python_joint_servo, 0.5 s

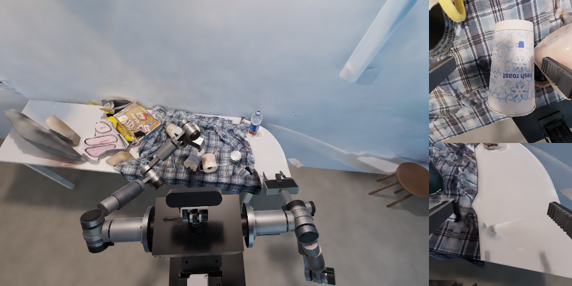R joints 64 -69 -69 -139 29 64 3, 309 -393 129, 78 2 -63, 2 -100 -1, 92. L joints -139 -118 132 -57 -14 104 -22, 493 48 123, 10 -5 -99, -51 -86 -1, 84. Camera -131 -46 1336, 47 -3 -88, -5 -100 0
right.servo_j([1.115, -1.198, -1.210, -2.426, 0.504, 1.125, 0.051])
right.gripper.move(0.092)
left.servo_j([-2.428, -2.061, 2.303, -1.001, -0.248, 1.816, -0.378])
left.gripper.move(0.084)

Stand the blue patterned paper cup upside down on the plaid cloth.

left.servo_j([-2.445, -2.071, 2.327, -0.947, -0.275, 1.774, -0.383])
left.gripper.move(0.083)
